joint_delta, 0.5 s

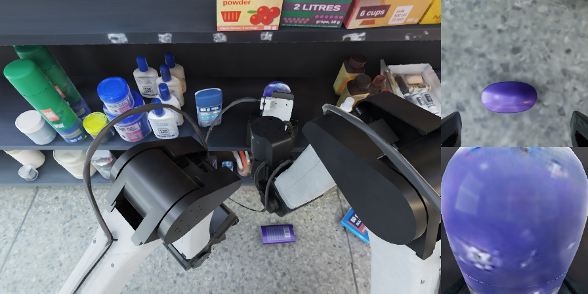R joints 26 123 42 66 37 6, 459 -121 63, 96 -21 -21, -20 -98 7, 53. L joints -44 144 40 33 -23 -53, 266 61 -184, 49 6 -87, 20 -98 4, 81. Camera 54 4 554, 53 0 -85, 0 -100 0

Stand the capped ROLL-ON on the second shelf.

R493573523590471498459 L499503506484496496499
